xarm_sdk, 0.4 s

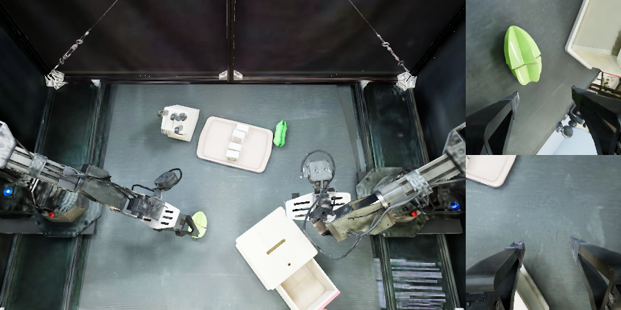R -13 -198 139, 55 4 -83, 12 -99 3, 48. L -95 114 74, -16 -65 -74, -24 -70 67, 60. Camera -255 1 1016, 37 -1 -93, 0 -100 1
right.set_servo_cartesian([-12.8, -197.9, 139.1, 178.2, -33.6, 7.8])
right.set_gripper_position(676)
left.set_servo_cartesian([-94.6, 113.6, 73.6, 137.9, -2.6, -16.7])
left.set_gripper_position(850)

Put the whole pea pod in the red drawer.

right.set_servo_cartesian([43.9, -191.0, 124.9, 177.2, -34.8, 4.4])
right.set_gripper_position(686)
left.set_servo_cartesian([-94.7, 113.5, 73.8, 137.9, -2.6, -16.8])
